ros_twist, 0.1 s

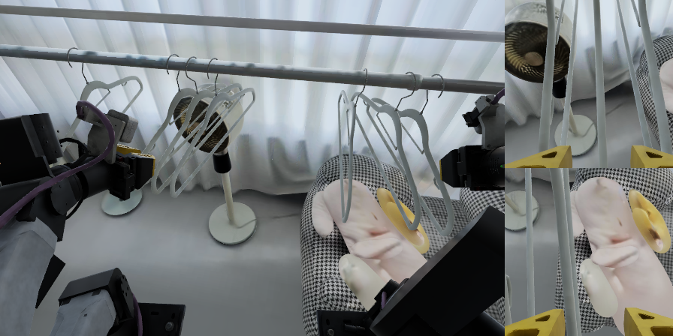R 220 -359 206, 63 -1 -78, 4 -100 4, 30. L 236 208 202, 82 -35 -45, -41 -91 -3, 28. Camera -113 -17 568, 67 4 -74, 4 -100 -1

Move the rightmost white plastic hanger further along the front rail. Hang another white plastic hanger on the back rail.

right_twist: {linear: {x: -0.001, y: 0.010, z: -0.001}, angular: {x: -0.01, y: -0.02, z: -0.01}}
right_gripper: {position: 0.030}
left_twist: {linear: {x: -0.008, y: -0.070, z: -0.005}, angular: {x: 0.00, y: -0.10, z: -0.07}}
left_gripper: {position: 0.030}
